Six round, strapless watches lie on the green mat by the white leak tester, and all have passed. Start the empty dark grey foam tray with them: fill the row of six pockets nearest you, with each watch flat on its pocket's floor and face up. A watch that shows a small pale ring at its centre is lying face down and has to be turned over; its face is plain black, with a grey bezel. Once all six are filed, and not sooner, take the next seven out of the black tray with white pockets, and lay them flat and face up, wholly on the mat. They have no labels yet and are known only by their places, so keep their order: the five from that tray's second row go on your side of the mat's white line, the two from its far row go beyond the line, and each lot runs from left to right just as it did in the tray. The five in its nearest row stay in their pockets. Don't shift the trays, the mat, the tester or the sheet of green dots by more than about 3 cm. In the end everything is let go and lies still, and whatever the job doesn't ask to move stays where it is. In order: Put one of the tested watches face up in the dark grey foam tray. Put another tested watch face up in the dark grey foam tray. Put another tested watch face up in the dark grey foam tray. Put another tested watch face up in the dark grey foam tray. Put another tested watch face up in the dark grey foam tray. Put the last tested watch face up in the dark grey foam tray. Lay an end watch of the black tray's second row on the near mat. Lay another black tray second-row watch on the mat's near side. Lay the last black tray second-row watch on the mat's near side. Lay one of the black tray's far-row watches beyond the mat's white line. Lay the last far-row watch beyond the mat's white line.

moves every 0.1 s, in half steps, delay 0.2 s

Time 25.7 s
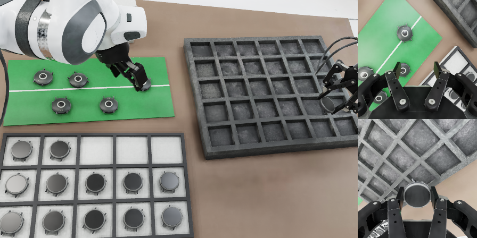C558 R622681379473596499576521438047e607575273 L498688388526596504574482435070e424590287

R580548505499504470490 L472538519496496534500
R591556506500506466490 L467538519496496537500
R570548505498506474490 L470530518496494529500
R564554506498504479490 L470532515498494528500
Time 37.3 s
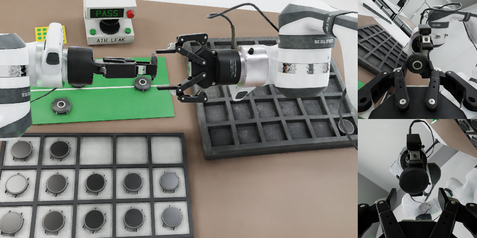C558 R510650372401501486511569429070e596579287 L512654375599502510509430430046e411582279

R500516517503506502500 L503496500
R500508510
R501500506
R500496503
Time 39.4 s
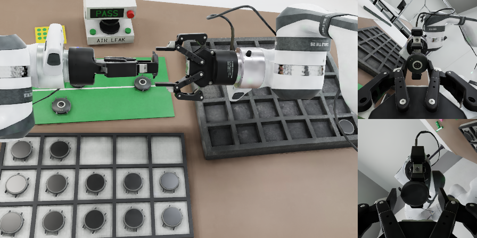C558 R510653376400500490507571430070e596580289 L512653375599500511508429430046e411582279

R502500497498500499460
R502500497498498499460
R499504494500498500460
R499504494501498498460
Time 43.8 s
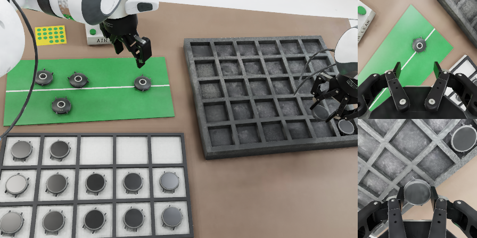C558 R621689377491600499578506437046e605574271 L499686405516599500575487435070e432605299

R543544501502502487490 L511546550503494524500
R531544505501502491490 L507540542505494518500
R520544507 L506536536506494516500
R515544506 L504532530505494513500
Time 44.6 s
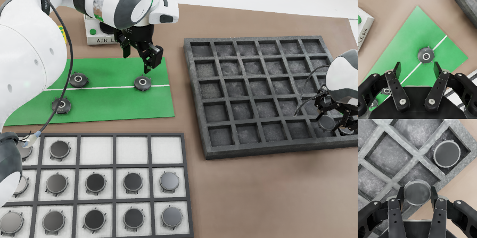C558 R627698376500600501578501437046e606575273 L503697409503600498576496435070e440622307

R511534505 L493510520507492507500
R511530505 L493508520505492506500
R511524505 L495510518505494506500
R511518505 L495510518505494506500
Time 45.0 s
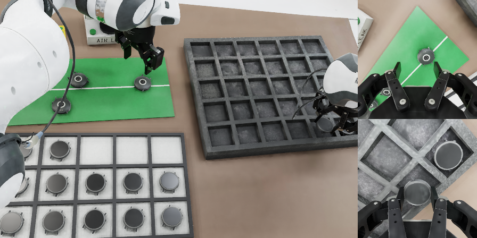C558 R627700376500600501578501437046e606575275 L503697410503600498576497435070e440623307

R511516505 L497508515504494505500
R511514505 L499506512502496504500
R508514506 L500504507
R504510505 L499502504
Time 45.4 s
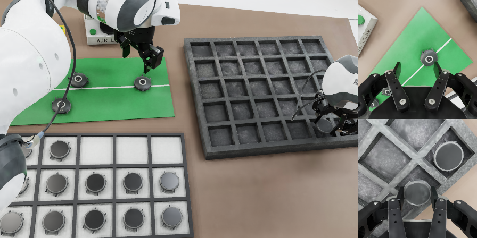C558 R628702376500600501577501437046e606575276 L502698411500600500578500437070e441625308

R501506506
R498500506
R498496506 L497496498
R499494504 L497496498
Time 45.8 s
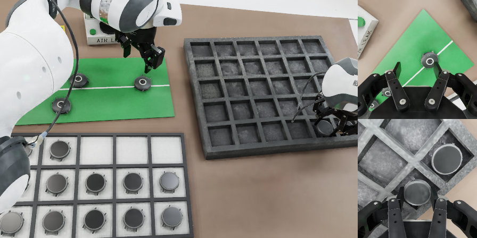C558 R629704376500600501577500436046e606576277 L502699412499600501578501437070e441627309

R499494504
R500496503
hold
hold
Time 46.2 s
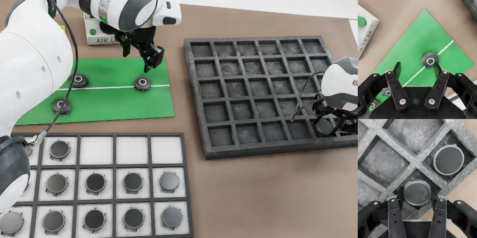C558 R629703377500600501577500436046e606576277 L502699412499600501578501437070e441627309

hold
hold
R500500497497498500515 L509504484
R500500497497498500515 L517508473
R500498497497498500515 L530524457
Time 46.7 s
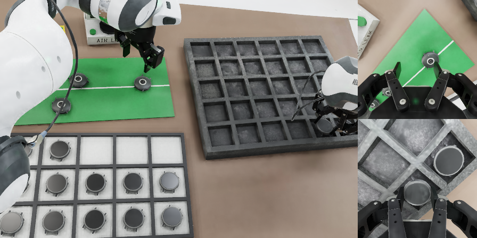C558 R629703377500600501577500437046e606576277 L502699412499600501578501437070e441627308

R501498498498500499511 L538536446
L529546455
L517550465
L502544480
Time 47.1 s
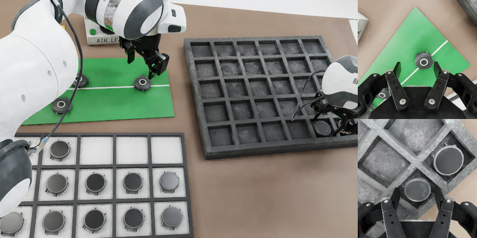C558 R629702377500600501578500437060e606576277 L507703407499600500578501437070e443625307

L495538489
L496522492
L497512493
L500504493
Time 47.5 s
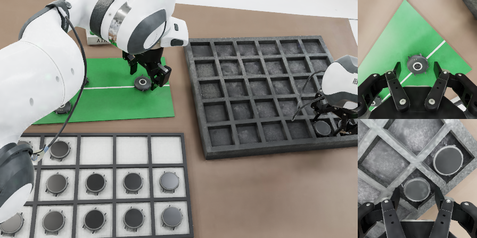C558 R629703377501600500578500437060e606576277 L507709405499600500578501437070e444625306

L502502494
L502500494
L502500494
L500500493
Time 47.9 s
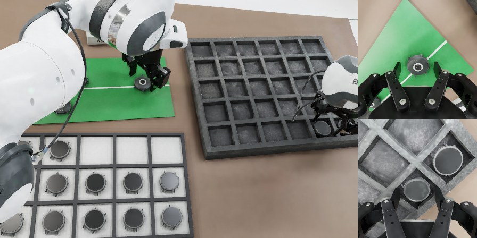C558 R629703377501600500578500437060e606576277 L507710406499600500578501437070e444624306

L497500493
L496502495500500500460
L497502498500500500460
L499502502500500500460
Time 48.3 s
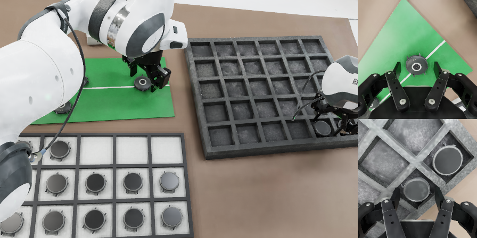C558 R629703377501600500577499437060e606576277 L507710405500600500578500437068e443623305

L500502503500500500460
R498484499 L500504503500500500460
R498468499 L500504503500500500460
R483444500499500504500 L500488503500500500460
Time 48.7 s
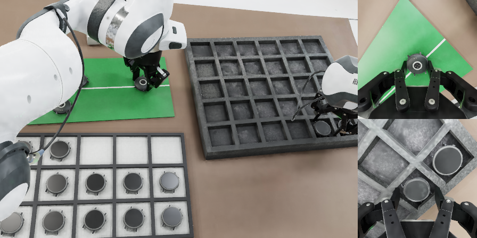C558 R629702377501600500577499437060e606576277 L507710404500600500578500437046e443622305

R470424498500500510500 L500472503
R436412497500500524510 L498442496501500491490
R404406494500500539510 L494414488502500484490
R391416494499498546509 L490404476501500474490
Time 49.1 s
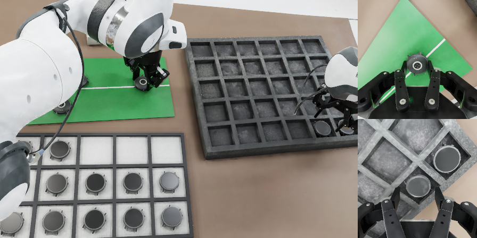C558 R627696378498600498577500436060e606575275 L507708405500600501578500437046e442619304

R393428496501496547500 L485406462500502466490
R405442496502496543500 L482420453499502463490
R406450498502496543500 L478432448499504460490
R403452498502496543500 L479440446500504458490
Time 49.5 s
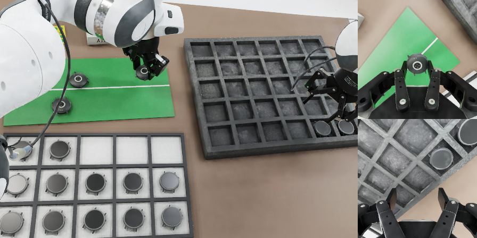C558 R612685377478597496575514435070e605574272 L507695404513599504578493438046e437609300

R406452498503496541500 L481448450500504461490
R405452499503496541500 L483450454500504461490
R402452500503496544500 L484450457502504460490
R407454500504496542500 L488450462503504461490
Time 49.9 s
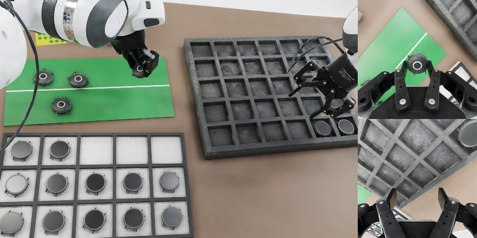C558 R599680377460591494571526434070e605574272 L505687398530595505576479438046e428596293

R406454502504498542500 L485450465504504459490
R404456504503498544500 L486450468504502459490
R408458506503498541500 L488452472506502460490
R408460506503498541500 L488452475506502460490
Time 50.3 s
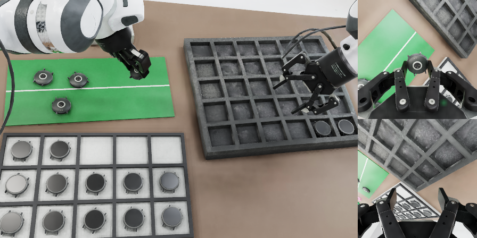C558 R585674376443582492564539434070e605574272 L504681392548588505570466437046e421589287

R405462509503498544500 L490450476507502459490
R409466512504498542500 L491450479506500460490
R409468512504498542500 L489450480508500461490
R406468512503500544500 L490450483509500460490
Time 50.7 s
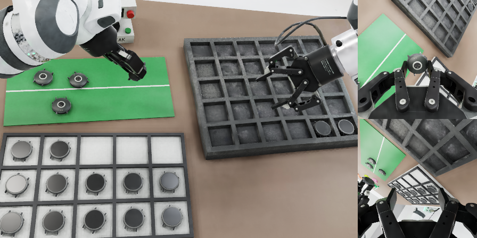C558 R571669375428569491555549433070e604574273 L503676388563577506562454436046e416585282

R409468512503500541500 L492450484509500460490
R409470512503500541500 L494448484509500460490
R407468510504500542500 L495446482507500459490
R411470511504502542500 L496444485507500459490
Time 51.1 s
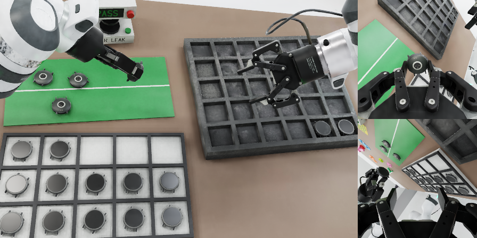C558 R557664375416554489545557431070e603575276 L502672384575565508554446435046e413582279

R410470510504502542500 L496442485508500457490
R409472507503504544500 L498442486509500455490
R414474508503504541500 L498442489510500458490
R413476505503504541500 L500442490511500456490
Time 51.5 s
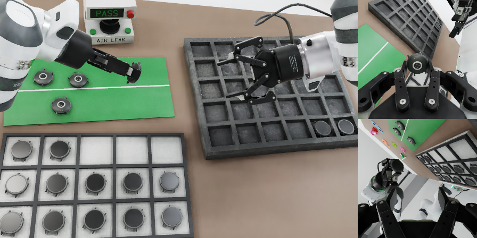C558 R543659376407536488534563431070e602576280 L501667380586550508543437435046e410581276

R412476504503504544500 L503438492511498456490
R414478503503506541500 L503440495511498456490
R414482503504506537500 L504440498511496456490
R417484503504506532500 L506440499511496456490
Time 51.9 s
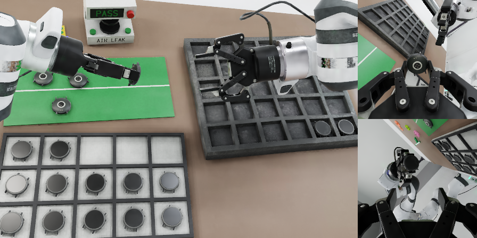C558 R529655375402517487521567429070e600578284 L502664376594534508531432434046e409580275

R423484502505508528500 L505440503512496459490
R448488505505508521500 L501448508513496468490
R458492504505508513500 L505450513512494469490
R465492507506508509500 L510452517512494469490
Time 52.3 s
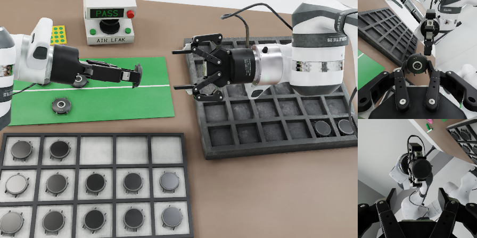C558 R517654374401505486513568428070e598580288 L503660373598519507519428433046e408580275

R467494509507508507500 L513454519511494471490
R468496511507510507500 L511458522511494474490
R476500513507510505500 L508464527511492478490
R481504516508510503500 L509468533511492481490
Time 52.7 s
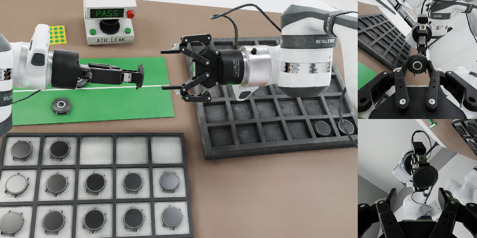C558 R512653373401502485512568428070e596580289 L505657371599510507512427432046e408580275

R485504518508512503500 L512472535510492482490
R485504518508512503500 L516472536509494484490
R485504518508512503500 L518474537509494484490
R483506517508510503500 L521474539509494484490
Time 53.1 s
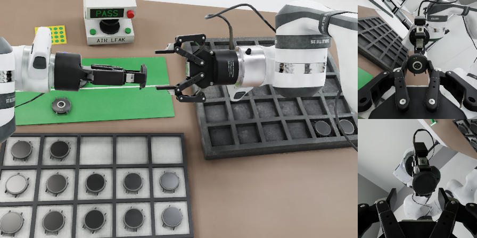C558 R510652373401501485512568428070e596580289 L507656370599507508511427432046e408580275

R486506517506510502500 L517474542509494484490
R489506519506512502500 L514474542510494485490
R492504521506512502500 L511474544510492485490
R495504521506512502500 L509474546509492487490
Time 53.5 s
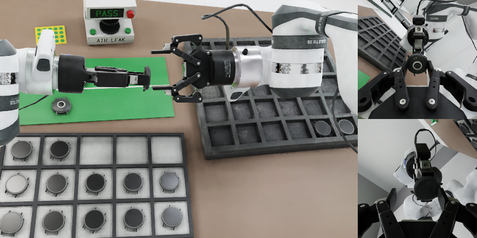C558 R508652372401501485512568428070e595580289 L508656369600507507510427432046e408580275

R496504519506510502500 L508474545509492487490
R496504519506510502500 L508474545509494487490
R497504515506508502500 L508480537508496489490
R499504509503506502500 L504488530505498493490
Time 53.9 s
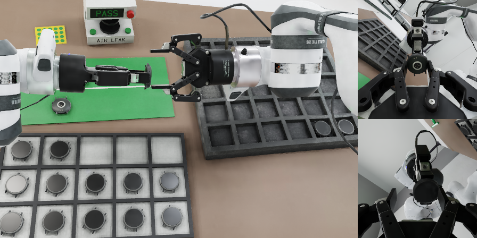C558 R507653374401501487510569429070e595580289 L509655371599504510509428431046e408580276

R502502504 L501494520
R504502501 L496496509
R504500498 L496496502
R505500496 L496496495
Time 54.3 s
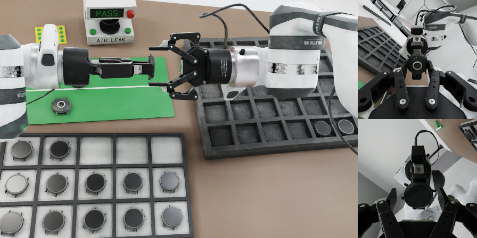C558 R507653375401501490508570429070e595580289 L510653375599500510508429430046e409582279

R503498495 L497498493
R501498496 L497498493
R501496496 L497498493
R501496496 L497498493
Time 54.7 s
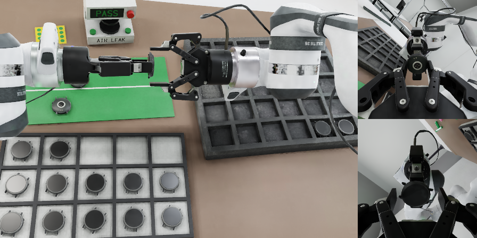C558 R507654375401500490508570429070e595580289 L510653376599500510507429430046e409582279

R501496496 L497498493
R502496497 L497498493
R502496497 L497498493
R502496497 L497498493
R502496497502500501460 L497498493
R502496497502500501460 L497498493
R502496497500500500460 L497500493
R502496497500500500460 L498500496
R501500496500498500460
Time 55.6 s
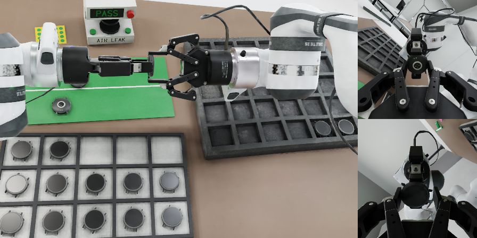C558 R507653375400500491507571430047e595580289 L510653375599500510508429430046e409582279

R501500496500498500460
R500502497500498500460 L499502502500500500525
L499502502500500500525
R517502500 L483502500500500500525
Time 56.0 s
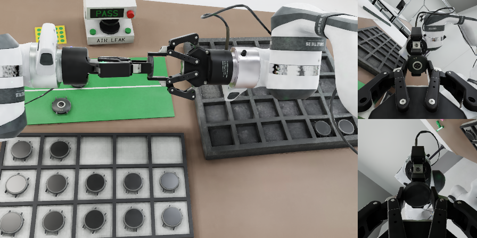C558 R507653375400500490507571430047e595580289 L510653375599500510508430429046e409581278

R533502501 L470502498500500500518
R561506504501498491490 L452506498500500507506
R584510505503498485490 L441512500498500516500
R574506506503498485490 L451510497498502516500
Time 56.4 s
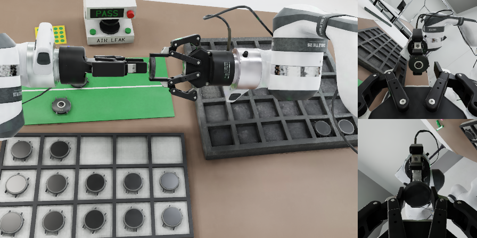C558 R510653375400500490507570429047e596580288 L506653376599501512509430430071e408581277

R578506504502500477490 L455516505494502525500
R580512498501498467490 L462526512493502534500
R570514498500500466490 L471526514493502534500
R574516503500502461490 L473526525495502535500
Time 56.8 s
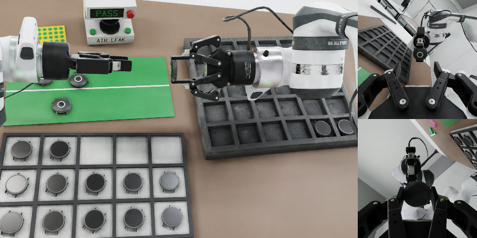C558 R523656375401510489515571432047e599579286 L499655376599511512516431430070e406580275

R580522505501504457490 L474528533495502538500
R573522505500504461490 L479528537495502535500
R579522506502504460490 L480530542495500535500
R584526505501504457490 L481534545494500540500
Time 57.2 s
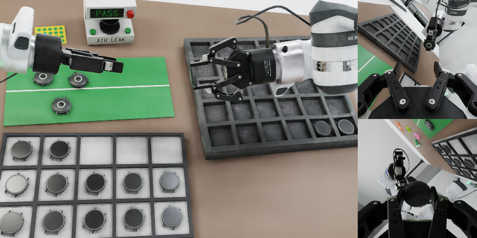C558 R534659375405528489528569433047e601577281 L493659379595528511528433431070e406579272

R576524507500504461490 L486532541495500535500
R579524509503504461490 L488534545495500535500
R584528510503504458490 L488540548495500538500
R574524510502504462490 L491540547495500535500
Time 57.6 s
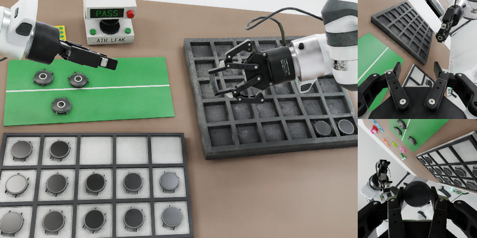C558 R545663374411545489540564434047e602575276 L489662382589545510539438432070e406579272

R578524511503506461490 L494544554495500535500
R585526511503506458490 L493550559494500537500
R578524511503506461490 L496550558494500533500
R581524510503506461490 L495552563495500535500
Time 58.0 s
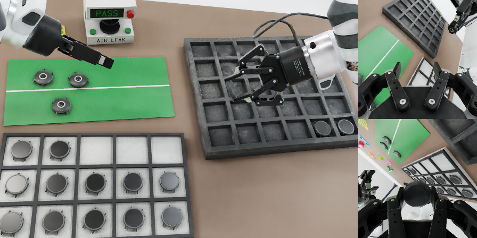C558 R557668374422561490552556435047e602574273 L485666385579561509550445434070e407579274

R586526509506506457490 L494554564495500538500
R576524510505506462490 L496550561496500534500
R579524509505506462490 L498550562496498537500
R586526509506506460490 L495554563495498538500
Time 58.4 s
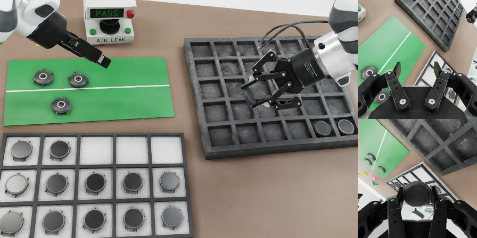C558 R569672374435575491562546436047e603574271 L482671390567574507559453435070e409581278

R578524511506506463490 L497550559496498534500
R580524512508506461490 L498550562497498535500
R585528511507506459490 L495556563495500538500
R575524511506506463490 L497552557496500534500
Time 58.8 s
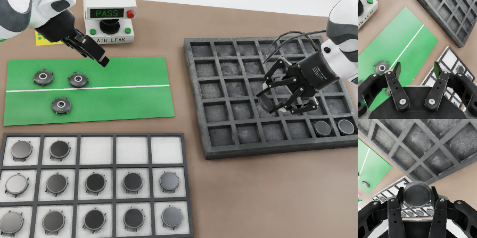C558 R580677374449586493569535437047e603574269 L480676394553585506567463436070e411584282

R575526511508504461490 L498554555495500535500
R582530512507504459490 L494558554494500540500
R571524513509504463490 L494554550495500535500
R571528513509506463490 L494556550495500538500
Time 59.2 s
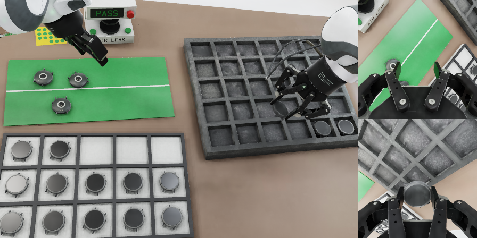C558 R592683373467594494575522438047e603573268 L477681399537593505573474436070e415587287

R574532513510504458490 L492560550494500540500
R564528513509504463490 L491554547496500537500
R557532513510504468490 L495554545496498534500
R550534516510504473490 L496552541497498532500
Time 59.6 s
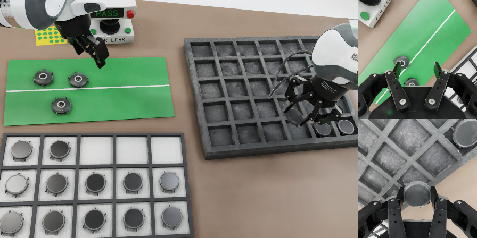C558 R603690373485599496578509438047e603573268 L475687402521598503576486437070e419592292

R546534518509504477490 L494548537496498529500
R535526520508504481490 L497540532498500523500
R523526523506504487490 L496540529499500519500
R515528528507504490490 L494540525500500517500
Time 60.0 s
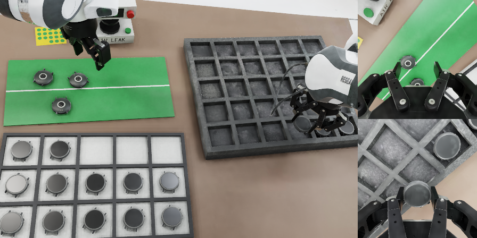C558 R609695371496600498578502438047e603573268 L473691404509600501577494437070e423596296

R511528530506502492490 L492540521500498514500
R508528530505502493490 L493538520500498514500
R507524532505502493490 L496536519500498514500
R507520532505504493490 L498530520501500513500
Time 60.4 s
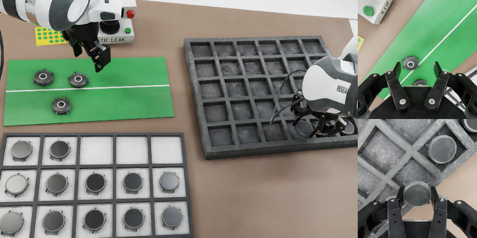C558 R611699371498600498578500438047e603574269 L472694405505600500578496437070e424598297

R507520532505504493490 L502524521500500510500
R505520531506504495490 L503520520501500508500
R505516531506502495490 L503520520501500508500
R505512531506502495490 L502520518501500508500
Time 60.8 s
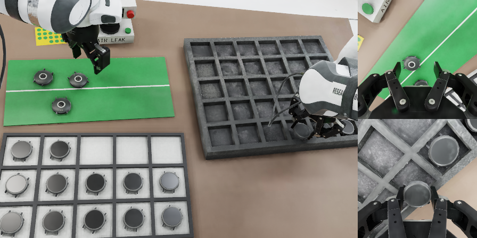C558 R611701371498600498578500438046e603574271 L472696405504600500577498437070e425599298

R505506531505502496490 L502520518501500508500
R505504531505502496490 L505518518500498507500
R505502531505502496490 L506510516
R504502530505502496490 L505504513
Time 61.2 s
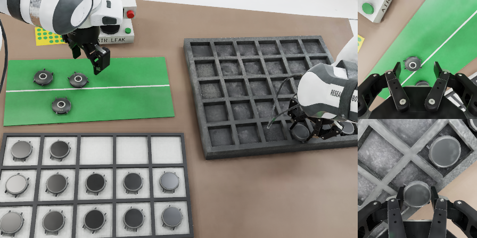C558 R611703371498600498578500438046e603574272 L471698406501600500578500437070e426600299

R503502527503502495490 L501498508
R502502521 L499494502
R503500517 L497492498
R502498511 L496494495
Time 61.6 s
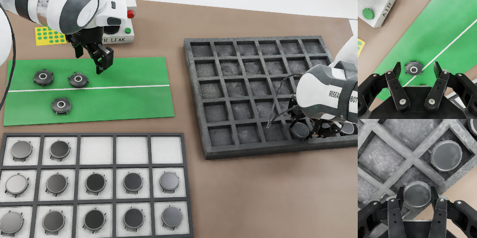C558 R611703373500600500578500437046e603574273 L472699408499600501578501437070e427603300

R503498507 L497496493
L497498493
L497498493
R499498494 L497498493
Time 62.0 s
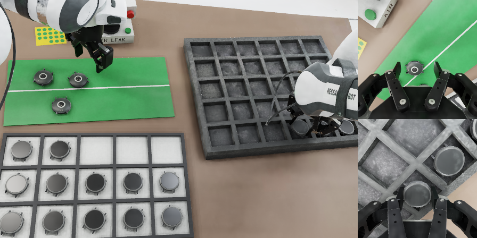C558 R612703375501600500578500437046e603575274 L472698408499600501578501437070e427603301

R499498494 L497498493
R499498494 L497498493
R499498494 L497498493
R499498494 L497498493
R499498494 L497498493
R499498494 L499498494
R499498494 L500500497
R499498494
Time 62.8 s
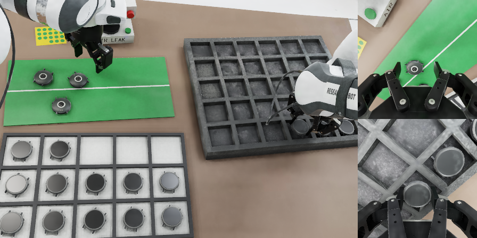C558 R612703375501600500578500437046e603575274 L472698408499600500578501437070e427602300

R500498497
hold
hold
hold
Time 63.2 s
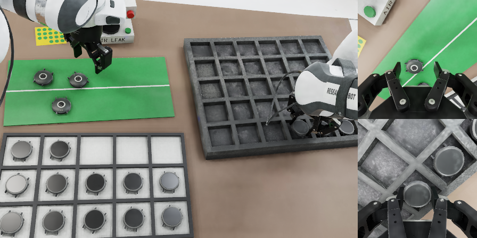C558 R612703375501600500578499437046e603575274 L472698407499600500578501437070e427602300

R500496497500500500514 L490506493
R500496497500500500514 L480510483
R498496499500500500514 L465524473
R500496500502500501510 L454536468
L462544474
